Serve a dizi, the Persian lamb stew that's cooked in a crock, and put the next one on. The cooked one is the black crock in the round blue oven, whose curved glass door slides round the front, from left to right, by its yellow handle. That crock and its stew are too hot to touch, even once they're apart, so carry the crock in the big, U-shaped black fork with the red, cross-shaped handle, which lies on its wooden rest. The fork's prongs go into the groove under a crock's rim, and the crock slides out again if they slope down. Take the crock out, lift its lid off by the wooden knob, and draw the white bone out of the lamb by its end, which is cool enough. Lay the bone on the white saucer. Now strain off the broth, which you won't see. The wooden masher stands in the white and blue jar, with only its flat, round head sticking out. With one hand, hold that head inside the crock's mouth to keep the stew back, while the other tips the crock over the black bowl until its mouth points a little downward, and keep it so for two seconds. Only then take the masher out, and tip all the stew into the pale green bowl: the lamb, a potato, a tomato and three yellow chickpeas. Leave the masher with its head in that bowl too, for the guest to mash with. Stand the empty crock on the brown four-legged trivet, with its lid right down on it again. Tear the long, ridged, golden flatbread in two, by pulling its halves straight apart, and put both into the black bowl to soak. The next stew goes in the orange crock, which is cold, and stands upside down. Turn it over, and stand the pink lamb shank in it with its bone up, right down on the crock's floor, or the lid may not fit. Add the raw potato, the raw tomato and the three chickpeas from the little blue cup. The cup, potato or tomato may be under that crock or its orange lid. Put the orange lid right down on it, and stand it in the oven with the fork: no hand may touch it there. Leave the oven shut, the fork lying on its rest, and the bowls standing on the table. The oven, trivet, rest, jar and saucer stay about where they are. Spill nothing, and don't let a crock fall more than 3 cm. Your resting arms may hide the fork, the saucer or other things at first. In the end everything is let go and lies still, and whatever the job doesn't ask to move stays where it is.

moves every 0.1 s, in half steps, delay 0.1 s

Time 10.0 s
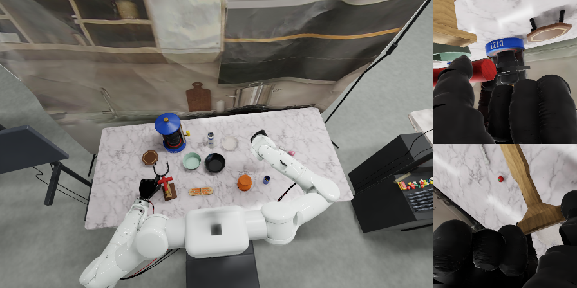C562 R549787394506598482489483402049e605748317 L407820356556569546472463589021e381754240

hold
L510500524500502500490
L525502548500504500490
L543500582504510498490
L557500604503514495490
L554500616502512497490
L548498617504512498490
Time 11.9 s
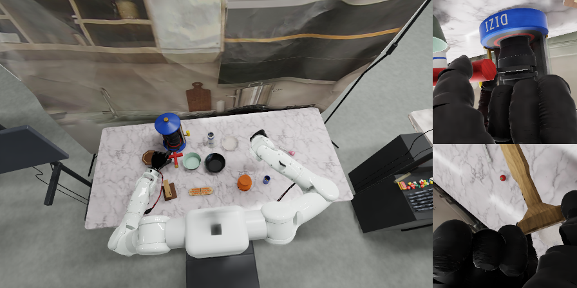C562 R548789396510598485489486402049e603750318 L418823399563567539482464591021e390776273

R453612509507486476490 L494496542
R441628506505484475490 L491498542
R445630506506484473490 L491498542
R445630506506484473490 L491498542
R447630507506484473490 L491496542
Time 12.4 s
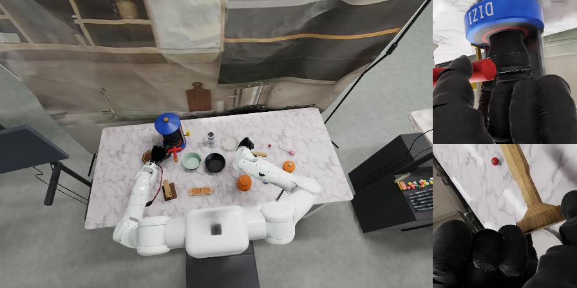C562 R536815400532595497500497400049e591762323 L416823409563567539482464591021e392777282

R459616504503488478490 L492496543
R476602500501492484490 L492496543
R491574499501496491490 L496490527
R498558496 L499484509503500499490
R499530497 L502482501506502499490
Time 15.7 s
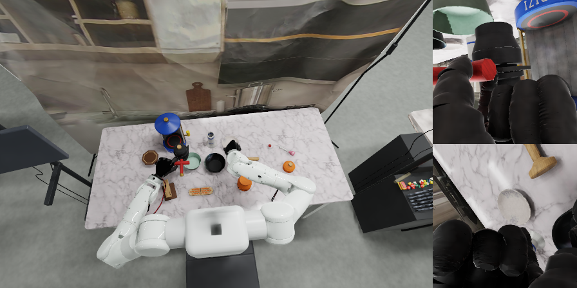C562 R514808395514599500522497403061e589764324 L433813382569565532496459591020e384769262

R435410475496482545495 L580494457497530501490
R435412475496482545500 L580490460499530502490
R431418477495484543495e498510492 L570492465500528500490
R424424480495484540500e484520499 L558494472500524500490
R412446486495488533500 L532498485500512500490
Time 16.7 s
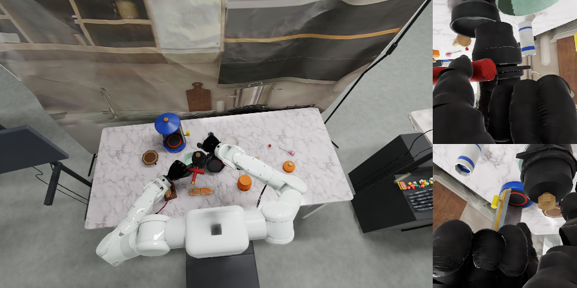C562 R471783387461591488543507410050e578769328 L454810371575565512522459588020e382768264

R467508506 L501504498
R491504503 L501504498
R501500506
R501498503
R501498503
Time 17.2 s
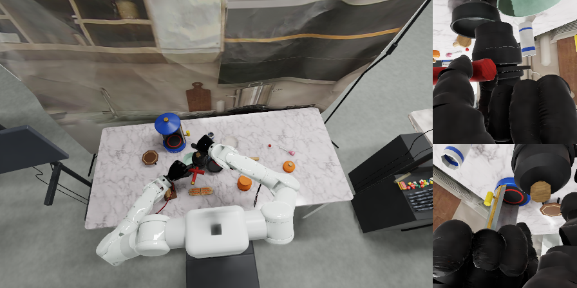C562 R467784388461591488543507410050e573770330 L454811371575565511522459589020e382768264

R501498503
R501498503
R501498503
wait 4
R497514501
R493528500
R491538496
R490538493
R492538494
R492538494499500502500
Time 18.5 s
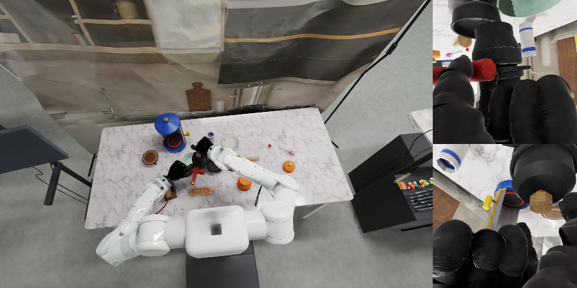C562 R466791388461592489543507410050e572772329 L454811371575565511522459589020e383768264

R492524494499500502460
R495510494497500501460
R495500497499500502481
R497500498499500502485
R497500498500500500485
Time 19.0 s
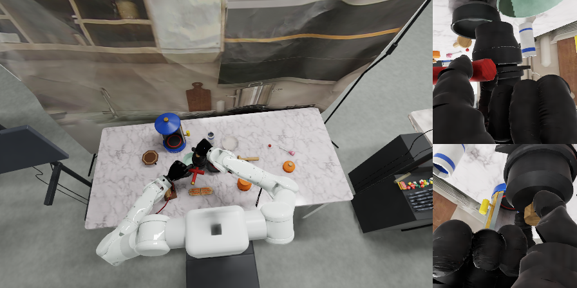C562 R465794387461591489542507410019e572773328 L454811371575565511522459589020e383768264

R497500498500500500485
R498478496
R498454496
R499426494
R503416492
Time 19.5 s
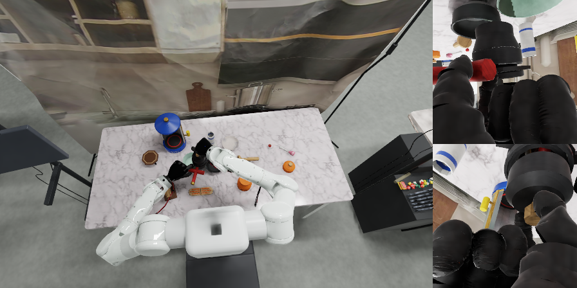C562 R465787386461591488542506410019e573771329 L454811371575565511522459589020e383768264

R529414476501506503490
R554414459498514503490
R566476448498514503490
R567534444501514503490
R567584441496514499490
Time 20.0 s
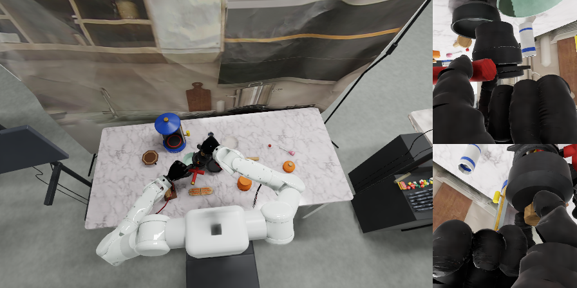C562 R479778378459591493531507405019e581769325 L454811371575565511522459589020e383768264

R555594443494510501490
R551604450494510501490
R549610453494510498490
R540616459494508498490
R534620465496506499490
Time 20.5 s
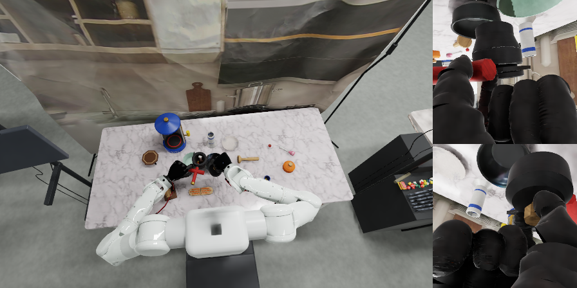C562 R491802368457590495522505403019e595770306 L454811371575565511522459589020e383768264

R533624469496506499490
R532626471494506498490
R523610477494506498490
R515592481e489520466
R507566490
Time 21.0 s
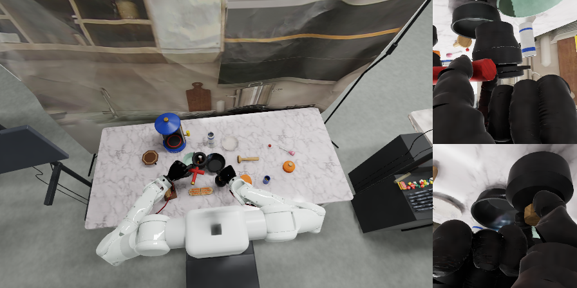C562 R497827363457590495518504402019e597772296 L454811371575565511522459589020e383768264

R506552495
R503526499500502500529
R501512498500500500529
R499502497500500500520
hold
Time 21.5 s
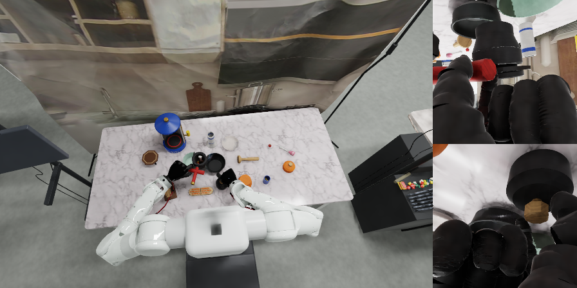C562 R498835363458590496518504402041e595774293 L454811371575565511522459589020e383768264

R498502496
R498502496
R498502496
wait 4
R500478500
R500458500
R491424513501498506500
R484406520500498507500
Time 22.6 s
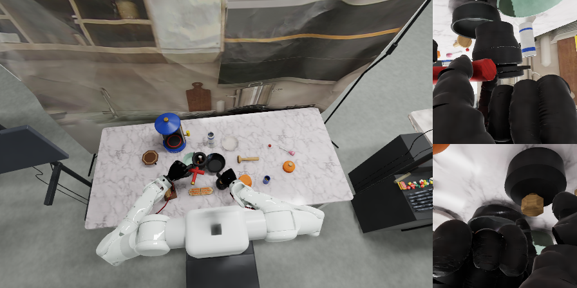C562 R497829361457590493518501402041e596773295 L454811371575565511522459589020e383768264

R470392533501498513500
R459390540498496518500
R448396552498496521500
R443400558499496523500
R440412560498496525500
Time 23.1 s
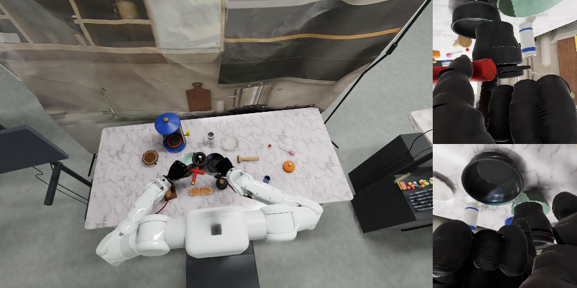C562 R486805370444582488521500402041e592774303 L454811371575565511522459589020e383768264

R439418565498496525500
R436440565495496525496
R436456570495496525500
R448480559495496521500
R460494548498498518500
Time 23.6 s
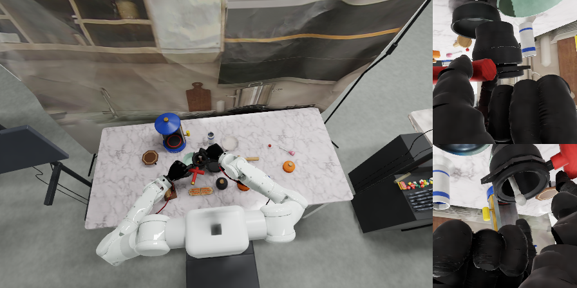C562 R471792383430568481526499403040e581779312 L454811371575565511522459589020e383768264

R482500526499500509500
R497498512
R501494506
R501494503
R501494503
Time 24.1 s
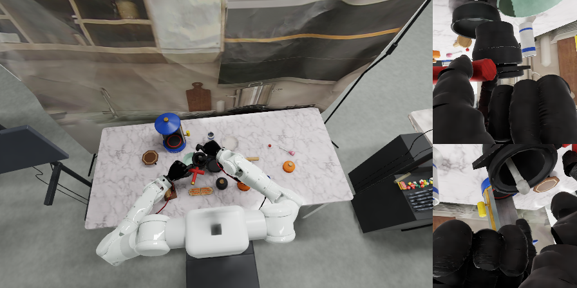C562 R468793387426564480526500403040e576780314 L454811371575565511522459589020e383768264

R501494503
R501494503
R501494503
R501494503
R501494503
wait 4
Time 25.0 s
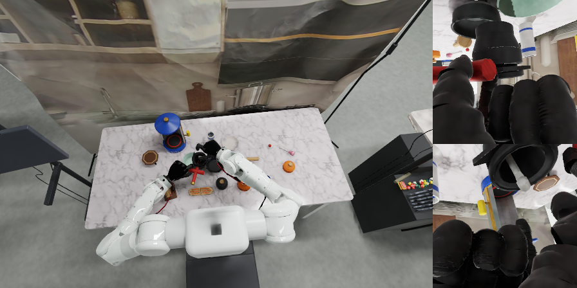C562 R468792388426564480526500404040e576780314 L454811371575565511522459589020e383768264

R497516501
R494530501
R492542497
R492542497
R492542497
R492542497
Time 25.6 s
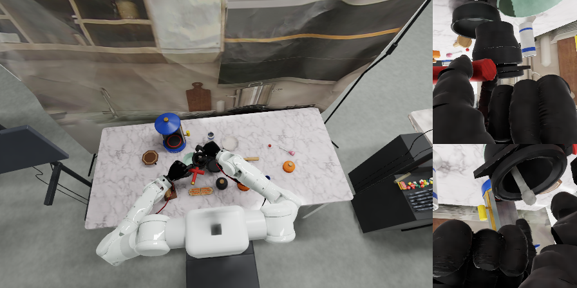C562 R466799389426564481526501403040e575781313 L454811371575565511522459589020e383768264

R496530495
R498514496
R498506496
R499506497
R499506497
R499506497
R498504496
R498504496
R499504497
R499504497
R499504497
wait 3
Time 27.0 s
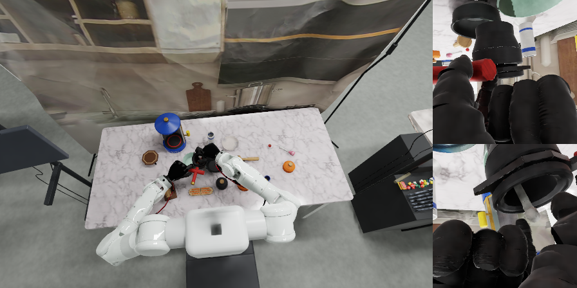C562 R466802388426564480526500404040e574782312 L454811371575565511522459589020e383768264

hold
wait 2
R497500501500500500462
R494500501500500500462
R494500501500500500491
R496498499500500500491
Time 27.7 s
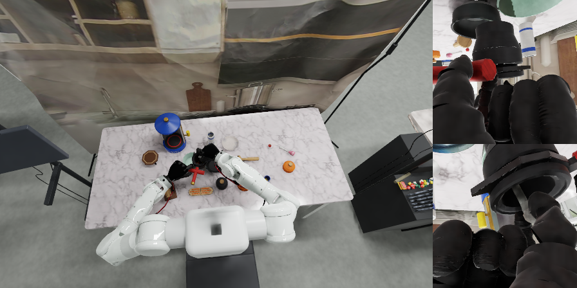C562 R465802388426564480526500404013e574782312 L454811371575565511522459589020e383768264

R497498501500500500491
hold
R499480497
R499462494
R498440496
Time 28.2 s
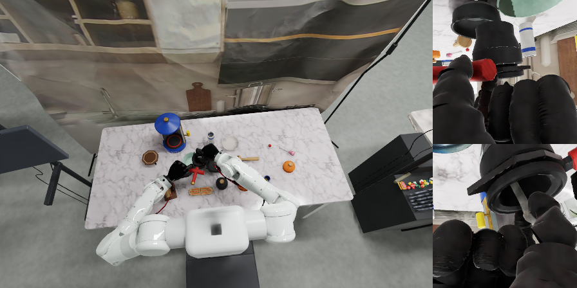C562 R464800387426564480526500404013e573782313 L454811371575565511522459589020e383768264

R499432497
R499418497
R499410497
R500412500
R500424500
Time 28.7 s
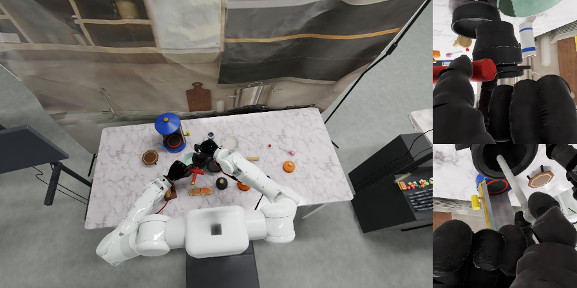C562 R464782385426564480526499404013e574779317 L454811371575565511522459589020e383768264

R500456500
R500480500
hold
hold
hold
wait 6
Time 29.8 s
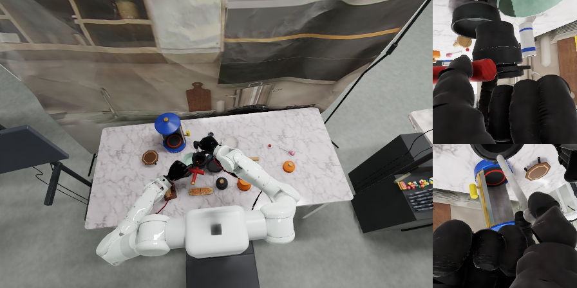C562 R464776385426564480526500404013e574777321 L454811371575565511522459589020e383768264

R520494506501500496491
R538486511503498492491
R550516534510496475491
R551552549515494460491
R553580560517492451491
R552588562516492448491
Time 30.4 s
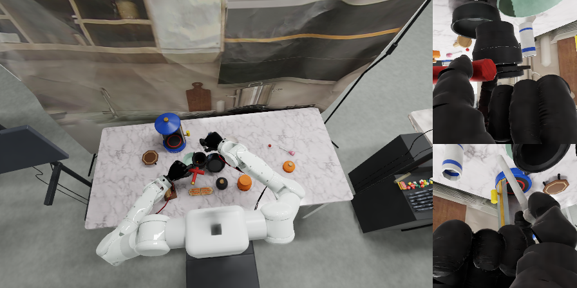C562 R476784394446582484531502405013e578772325 L454811371575565511522459589020e383768264

R552592562517492446491
R551594561518492445491
R551596561518492445491
R550594558515490445491
R550594558515490445491
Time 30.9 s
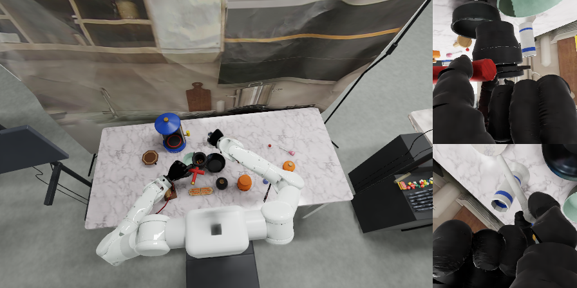C562 R490806410492600498538501408013e575766333 L454811371575565511522459589020e383768264

R549592560517492446491
R547594556516492448491
R549596555516492448491
R536590539511494462491
R523584523504496476491
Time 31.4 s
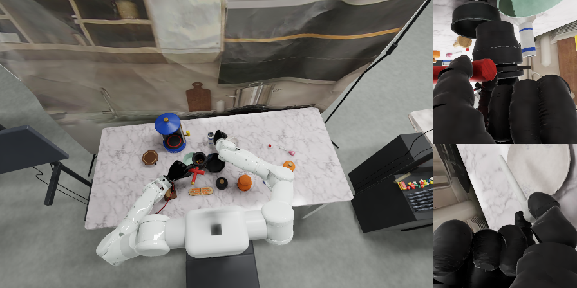C562 R501828425534593513544497410013e566765338 L454811371575565511522459589020e383768264

R512570511501498488491
R507562500
R505536496499500497515
R503516495499500497515
R501504498500498500510
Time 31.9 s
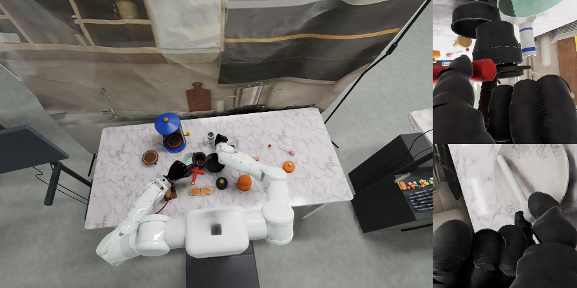C562 R503839427538591514544495410020e561767338 L454811371575565511522459589020e383768264

hold
R503478495499500502500
R504452493
R536442486496506524505
R565446472491512545505
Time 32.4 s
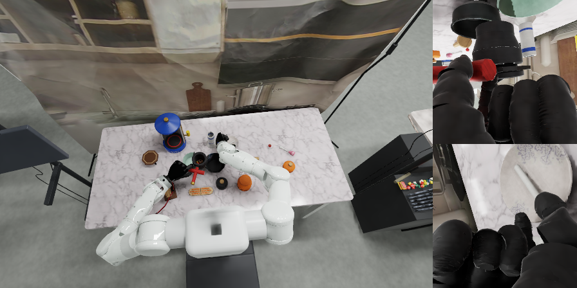C562 R505831425532594512543497410023e569765335 L454811371575565511522459589020e383768264

R598472463487518554507
R592488456487518559506
R599506454485518558508
R602514456485518558506
R604522454485518555507
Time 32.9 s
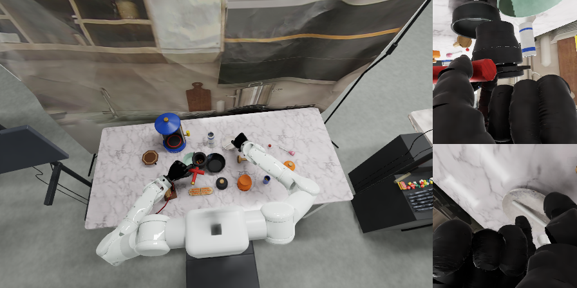C562 R527828416485599499529504404033e593762320 L454811371575565511522459589020e383768264

R602526456486518553505
R599534458485518550506
R596542459485518548505
R579540466490514537505
R564536473491512528500
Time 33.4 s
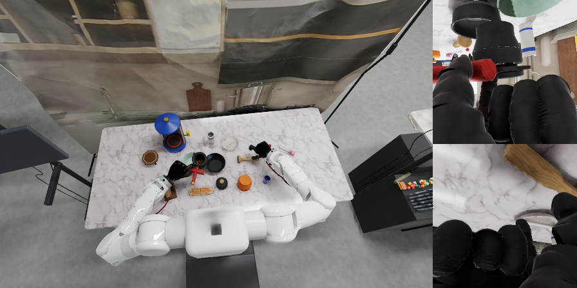C562 R552834406438578494512502401043e604759306 L454811371575565511522459589020e383768264

R532522485494506515500
R512512493
R497502498
R499502497
R498502496
R499504497
R499504497
R499504497
R497502498
R497502498
R498502496
R499502497
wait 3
R494514498
R488526499
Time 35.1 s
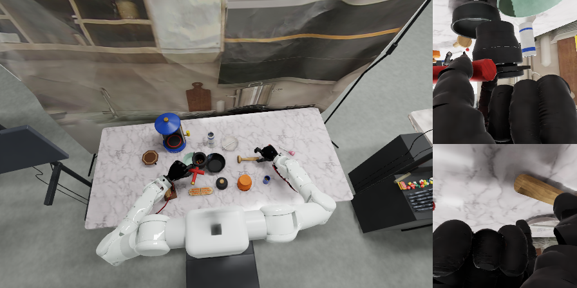C562 R556837404433574494509500400044e603761304 L454811371575565511522459589020e383768264

R482532498498502499500
R484532499
R487532498
R487532498
R491518499
